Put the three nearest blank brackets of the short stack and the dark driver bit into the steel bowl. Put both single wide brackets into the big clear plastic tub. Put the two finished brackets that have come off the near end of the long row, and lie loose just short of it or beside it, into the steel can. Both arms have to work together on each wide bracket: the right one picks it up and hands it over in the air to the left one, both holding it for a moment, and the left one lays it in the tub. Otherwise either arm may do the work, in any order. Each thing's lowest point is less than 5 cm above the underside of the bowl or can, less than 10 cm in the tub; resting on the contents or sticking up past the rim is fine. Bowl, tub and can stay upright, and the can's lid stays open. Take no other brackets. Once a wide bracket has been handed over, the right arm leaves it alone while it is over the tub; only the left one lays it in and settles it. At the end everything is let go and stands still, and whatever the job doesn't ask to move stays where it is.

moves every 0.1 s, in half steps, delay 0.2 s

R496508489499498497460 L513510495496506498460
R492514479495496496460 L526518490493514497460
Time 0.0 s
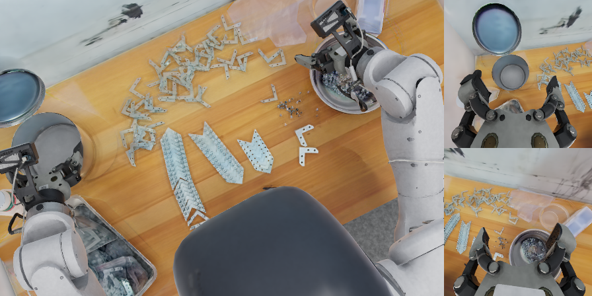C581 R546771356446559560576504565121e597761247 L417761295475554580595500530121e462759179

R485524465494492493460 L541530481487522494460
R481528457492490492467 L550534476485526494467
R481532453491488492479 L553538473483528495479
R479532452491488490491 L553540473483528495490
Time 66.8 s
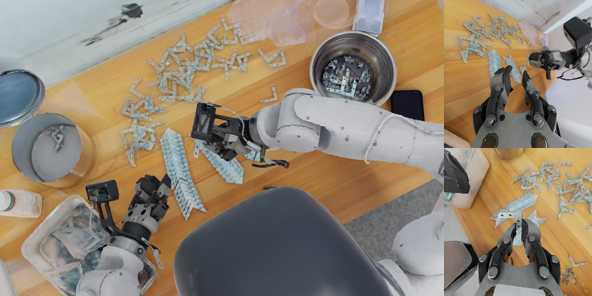C581 R490789301428570496518524595010e612738286 L472778284533542585574433504019e475751156

R481494498499502506491 L512496518494506504500
R478494499499502506491 L513492521497506503500
R483496499498502506491 L511496515495504502500
R486496498498502506491 L512498514495504502500
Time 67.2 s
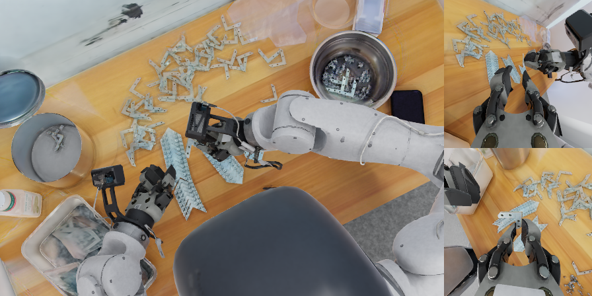C581 R486788300425566497518525595010e610739286 L474777288535546581576436504019e473754161

R487496499 L510496513497504503500
R486496498500500504491 L510498513495504502500
R486494498499500506491 L510498513495504502500
R490496498 L507498509
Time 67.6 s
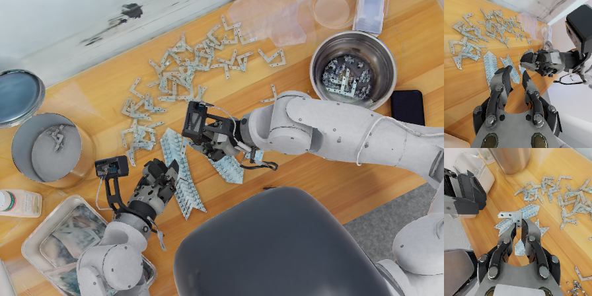C581 R484787300423564497518527595010e609740286 L476777291536550579577437504019e471755165

R496500498 L505500504
hold
hold
hold
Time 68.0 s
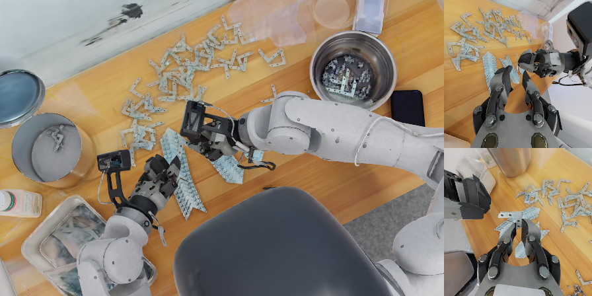C581 R482786300422562497518527595010e608741285 L477776292537551578578438504019e470756168

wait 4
L503506508
L506512516
L507512518
L506506511
L505504509
L504504511
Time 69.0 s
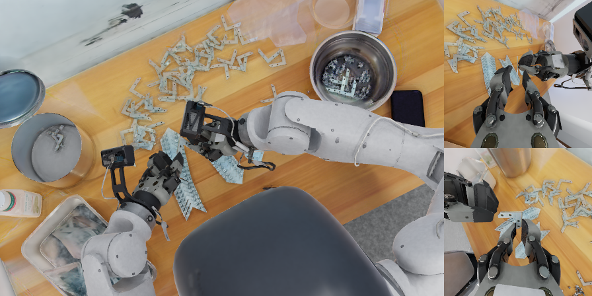C581 R482786300422562497517527595010e608741285 L478779295537552577578438505019e471757170

L505506513
L504506511
L505504509
L505504509
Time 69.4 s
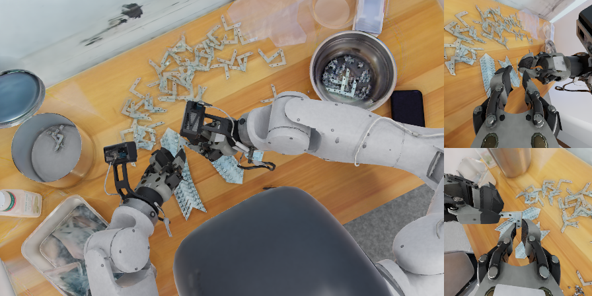C581 R482786300422562497517527595010e608741285 L479780297537552577578438505019e471757172

L501502507500500500481
L499500502500500500481
L500498500500500500490
hold
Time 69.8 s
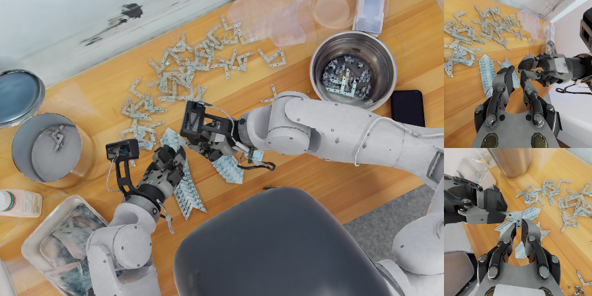C581 R482786300422562496517527595010e608741285 L479781298537552577578438505006e471758173

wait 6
R500500500500502500514
R500500500500502500510
R500500500500500500507
hold
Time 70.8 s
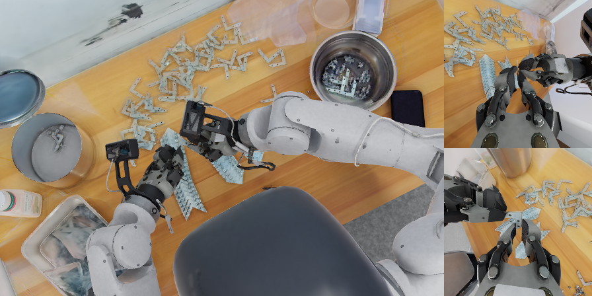C581 R482786300422562497518528594015e608741285 L479780298537552577578438505001e471758173

hold
hold
R508492501
R519484502
R530480502 L493492491501496503499
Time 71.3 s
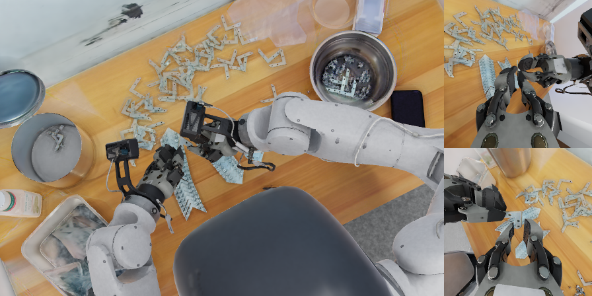C581 R482786300421562497518528594019e609741285 L479780298537552577578438505001e471758172

R535482500500500496500 L487484479503494503499
R541488496501498492505 L474480465504492506499
R541492496502498490505 L462482456505490509499
R543504490504496486500 L457492449505488509499
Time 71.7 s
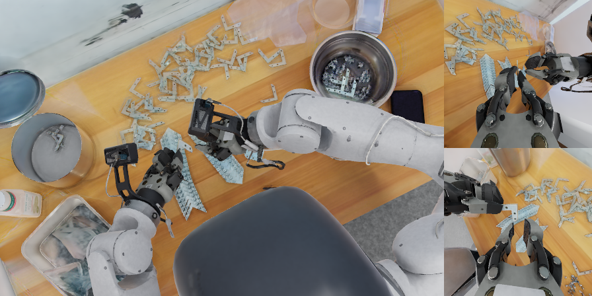C581 R487782300422563497518527595020e613738285 L478778295534551579579438506001e472756169

R542510488504494485500 L453502447505488509499
R542520483504494480500 L449510446503488508499
R543528481506494476500 L448510445503488508499
R540530478506492476500 L448508445505488509499
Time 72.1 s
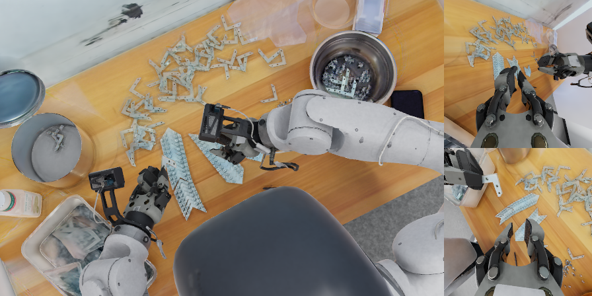C581 R495783298429570496517523596024e617734286 L470777286525549583581443509001e474752158

R540528478506492476500 L448508445505488509499
R540528478506492476500 L448510443501488507499
R540528478506492476500 L450510444499488508499
R540528478506492476500 L449510446497488507499
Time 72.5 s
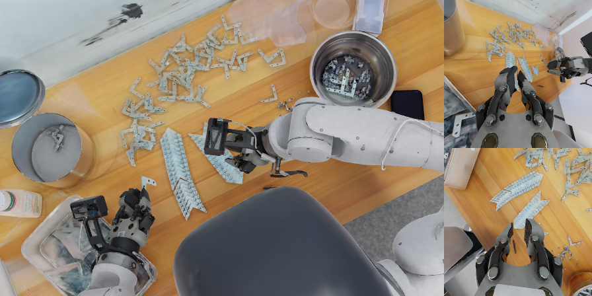C581 R504790294442581495516517597024e618733286 L460778275516547587583447514001e476745147

R540528478506492476500 L449510446495490507499
R538528477503492477500 L448508445491490505499
R537528475503492477500e492510499 L448506445489488506499
R536528476506492476500 L449506446489488506499
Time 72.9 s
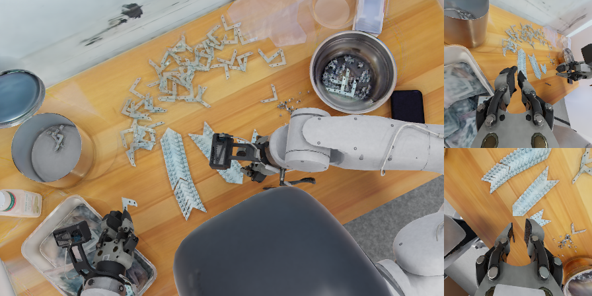C581 R512796290457590496513510599024e617733287 L451780265508550586584450521001e478739139

R536528472505490478500 L449508446487490505499
R537528470503490477500 L449510446487490505499
R536528476503492477500 L450508450489490506499
R520516485504496486500 L470506470494494504499
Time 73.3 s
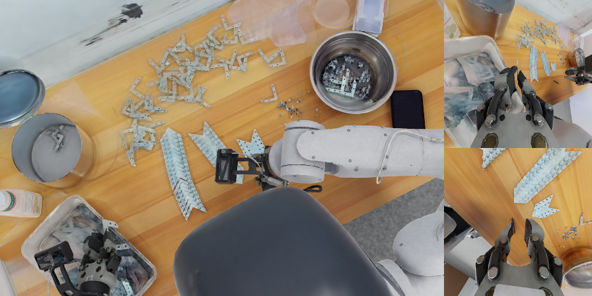C581 R521802286474596498509505600024e615734287 L441782254500557582584455531001e479734134

R519516486503496488500e488490519 L475514478494494504499
R523518486503494484500e486488522 L475522478492492503499
R527518488503494484500 L473524477492492503499
R518514493503496488500 L480522485495494502499
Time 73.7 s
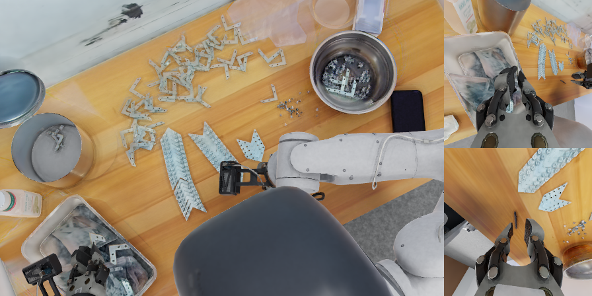C581 R526806282485599499505502600024e613735288 L435784248495561579583459537001e479731133

R517514492502496490500 L484522491495496502499
R514512493503498493500e489488519 L489520495497496503499
R512510492502498494500e488482523 L491514501497496501499
R512506498502496494500 L494512499
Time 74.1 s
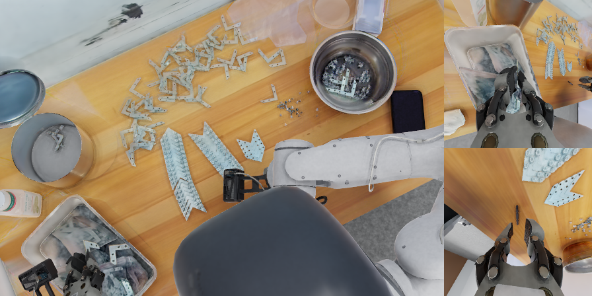C581 R530809280493600501503500600024e611734290 L432789245491564576582462542001e480731133

R510506498501498494500 L494510499497498501499
R511506496501498494500 L492512499
R505504498e488484519 L493506501
Re488478523 L496506500499498502519e507506505
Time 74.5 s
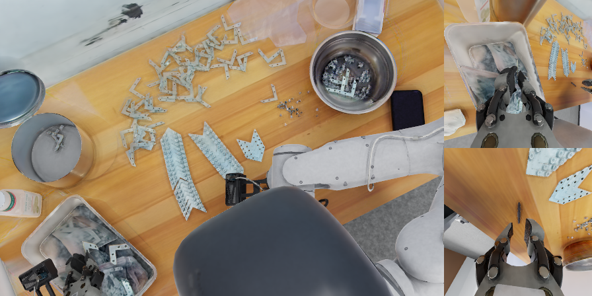C581 R532811279497600501501499600024e609732293 L431792245490566575581462544001e480732133

R502500505 L496504500499500502519e507504505
R503500503 L497502501499500502515
L496500500
L497498501
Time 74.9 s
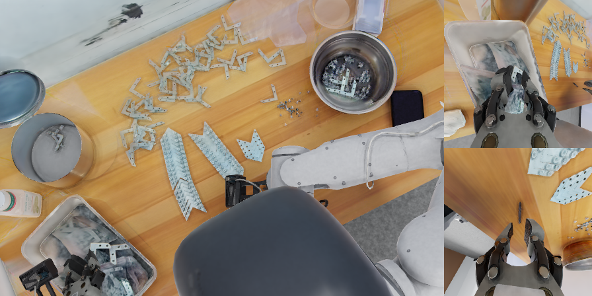C581 R532811279498600502500498600024e608730295 L430793244489566574581463545017e480733134

L497498503
L497498503
hold
hold
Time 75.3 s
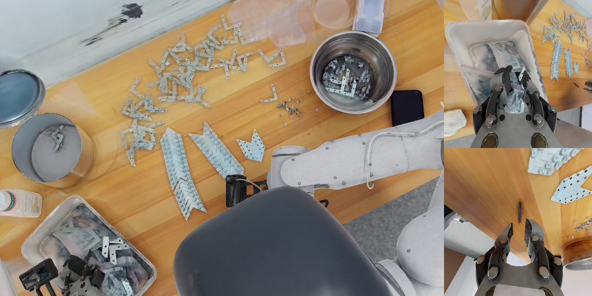C581 R533811279498600502500498600024e608730295 L430793244489566574581464545019e481733134

hold
R497516501500502500500
R496532505
R497540501
R498538495
R499528493e485498509
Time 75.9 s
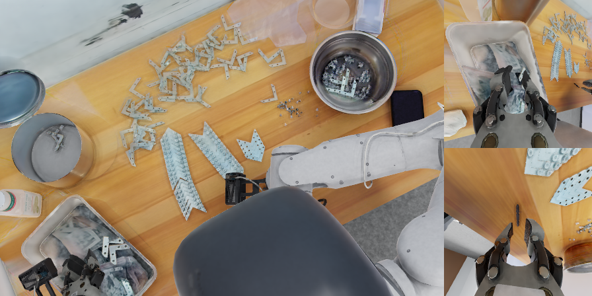C581 R532815280498600502502498600024e607731295 L430793245488566574582464545019e480733134

R501520494e486494513
R499508502501500498476
R497502501501500498476
R497500501502500501487
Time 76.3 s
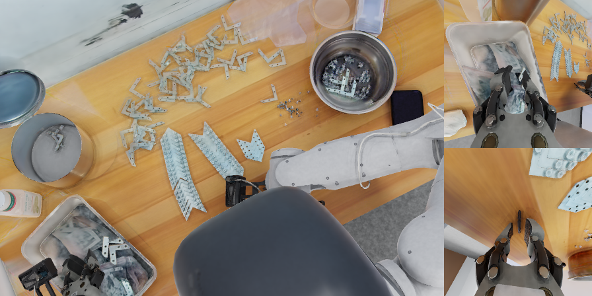C581 R532820279498600501501499600019e606731296 L430793245488566574582464545019e480733134

R496500500502500501495
R498500499500500500495
R499500497500498500495
R499490497
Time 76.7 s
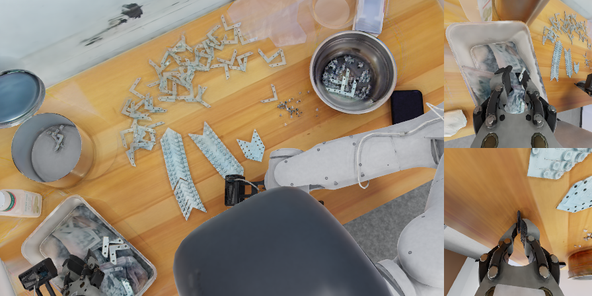C581 R532820280498600502502498600006e605731296 L430793245488566574582464545019e480733134

R499480497
R498462499
R497448503
R496464505e500476515
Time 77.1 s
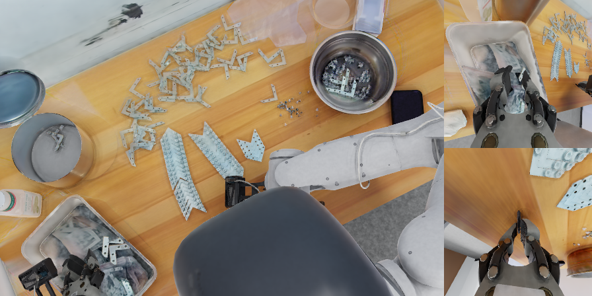C581 R532817279499600502501498600006e605730297 L430793245488566574582464545019e480733134

R496486505e497484512
hold
hold
hold
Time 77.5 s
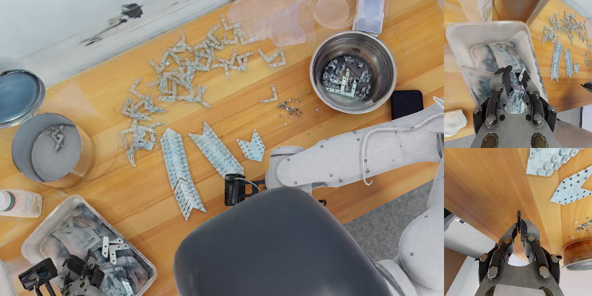C581 R532812279498600502501498600006e606727299 L430793245488566574582464545019e481733134

hold
R509498510499504502495 L503484488
R518496525501506503495 L504466476
R528494542503508503495 L505448467
R531492548502510505495 L506438466
R525492537501508503495 L504454476
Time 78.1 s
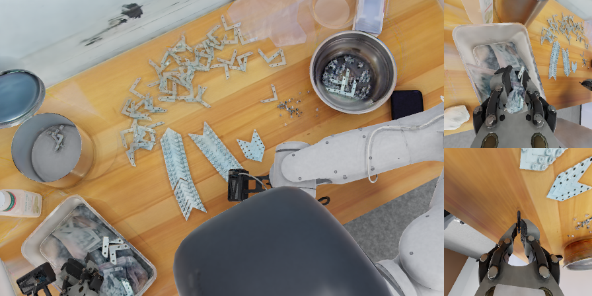C581 R534811282497600502504498600006e609725298 L430789242488566574582464545019e482730132

R530490541501510503495e532466496 L501480487
R533486549502510505495e541460491 L501498494
R543482562505512504495
R542478559502514505495
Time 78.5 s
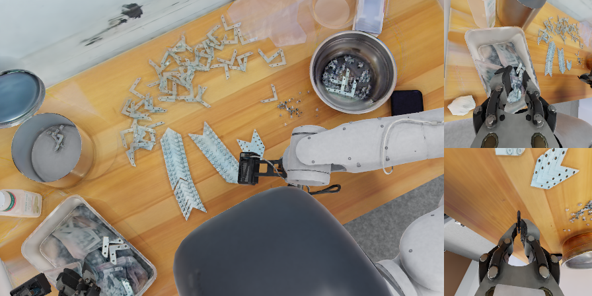C581 R539810290494600503510498599006e616719297 L431781238488566574582464545019e484725129

R539474560502514505495
R541474561504514506495
R542474564504514506495
R543476562502514505495
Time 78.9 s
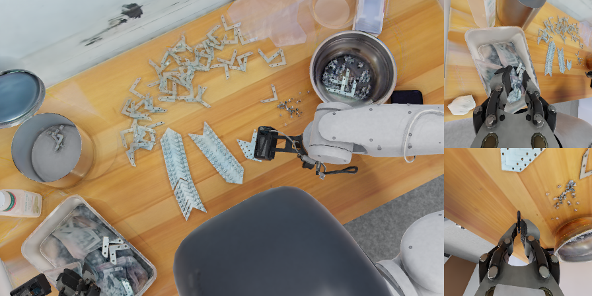C581 R547806301490599504519497598006e625712293 L431781238488566574582464545019e484725129

R542478564503514503495
R543478562505514504495
R542480564504514506495
R543480562502512505495
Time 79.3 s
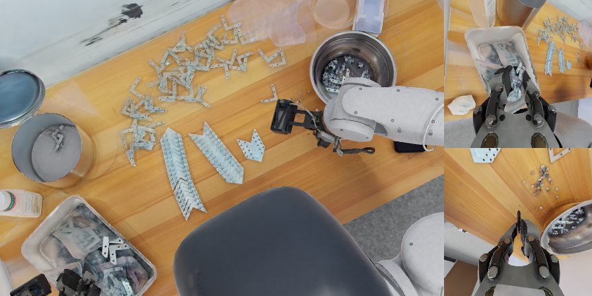C581 R554801312487599506527497596006e631706289 L431781238488566574582464545019e484725129

R544484565502514505495
R542488564504514506495
R543500562505514504495
R544508560503514503495
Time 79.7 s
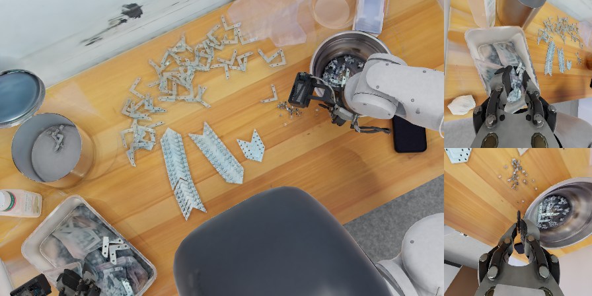C581 R562798323483598509536498593006e634702285 L431781238488566574582464545019e484725129

R543516558502512505495
R541520557502512505495
R528516532501508503495
R518524523499508502495
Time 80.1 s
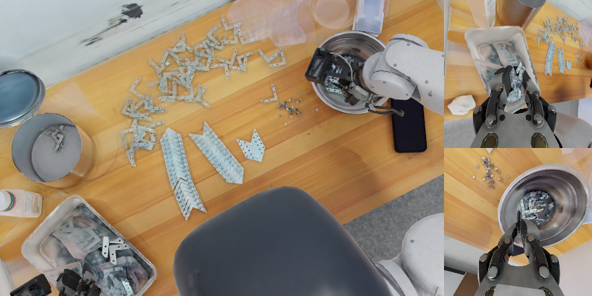C581 R569800335480597513544497590006e635701284 L431781238488566574582464545019e484725129

R515530522498508504495
R519532521499508502495
R513528514499506502495
R508526508
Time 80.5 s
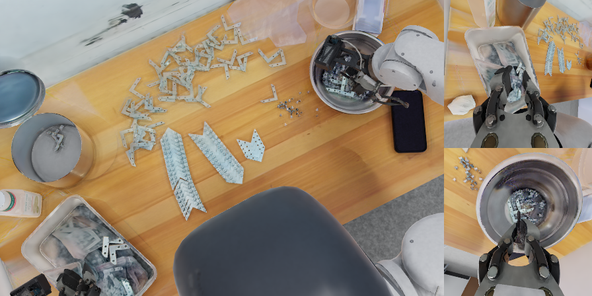C581 R574804342479597515549498587006e634703285 L431781238488566574582464545019e484725129

R507524505499502502495
R505520504499502502495
R505518504500504500495
R503516503
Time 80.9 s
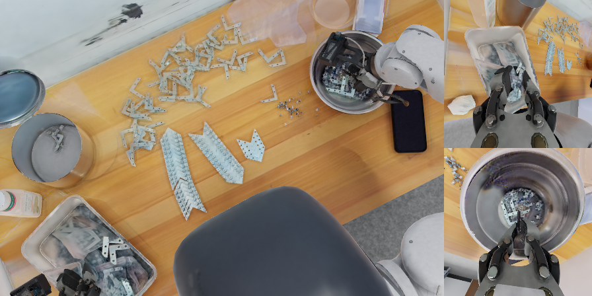C581 R575808344478596515552498585006e633704286 L431781238488566574582464545019e484725129

R504516502499502502495
R502510501
R503510499500500500519
R500510500500500500519
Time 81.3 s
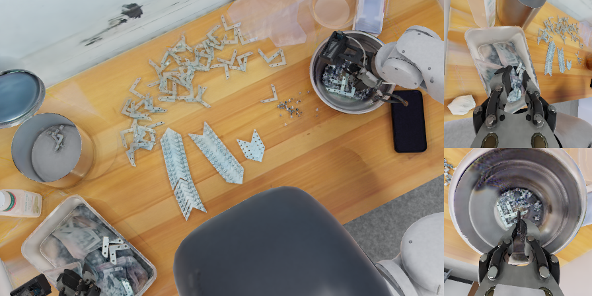C581 R576810345478596516554498584006e633705287 L431781238488566574582464545019e484725129

R501508498498500499515
R501504498
hold
hold
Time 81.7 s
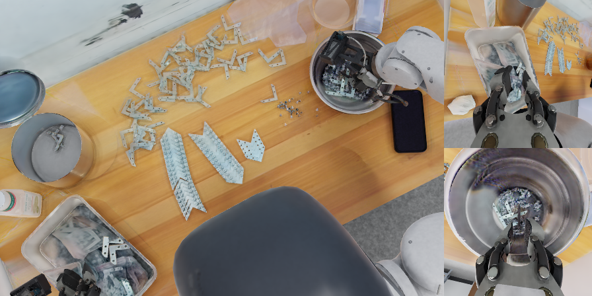C581 R576811345478596516554498584024e633705287 L431781238488566574582464545019e484725129

hold
R495484491
R489466485
R486438483
R487420486
R491410492
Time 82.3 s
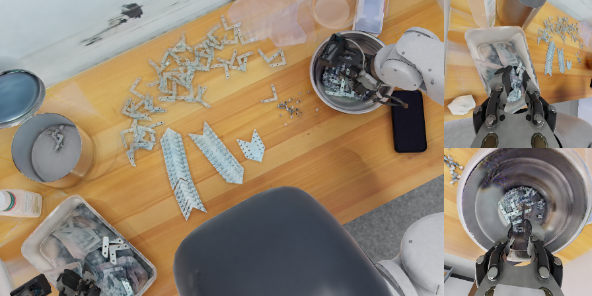C581 R575807342478596515554499584024e634704286 L431781238488566574582464545019e484725129

R494406498
R498440504
R499474506
R501496503
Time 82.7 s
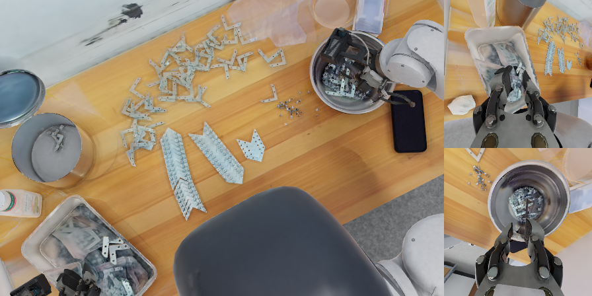C581 R573792340478596515554499584024e638699281 L431781238488566574582464545019e484725129

hold
hold
hold
hold
